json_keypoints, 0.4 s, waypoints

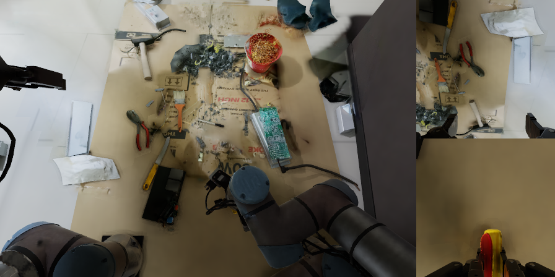R 177 -68 57, 0 0 -100, -29 96 0, 21. L 375 371 420, 46 2 -89, 0 100 2, 88. Camera 100 14 779, 39 1 -92, 1 -100 0
{"right": {"points": [177.4, -68.2, 176.5, 183.1, -88.3, 56.5, 171.2, -48.6, 56.5]}, "left": {"points": [319.8, 368.0, 526.6, 375.3, 424.5, 421.6, 375.6, 316.9, 419.1]}}

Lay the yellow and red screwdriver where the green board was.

{"right": {"points": [178.4, -68.1, 178.5, 181.4, -77.8, 58.6, 175.6, -58.6, 58.5]}}
